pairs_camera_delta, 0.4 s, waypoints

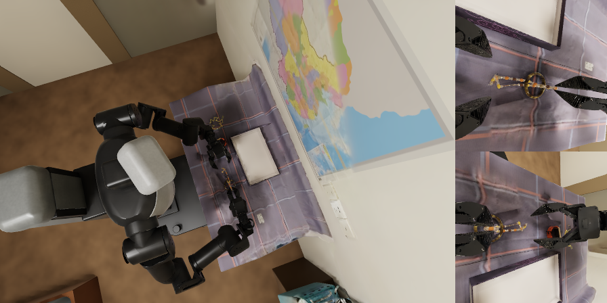R 21 205 1230, -25 -56 79, 95 -31 7, 6. L -26 80 1290, 29 70 65, -88 46 -11, 66. Camera 1309, 0 -22 -98

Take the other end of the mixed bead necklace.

R: rotation rx=+0.0 ry=+0.0 rz=-0.1 grip=-6 | L: position x=-5 y=+8 z=-1 rotation rx=+1.8 ry=-5.7 rz=-16.4 grip=-31
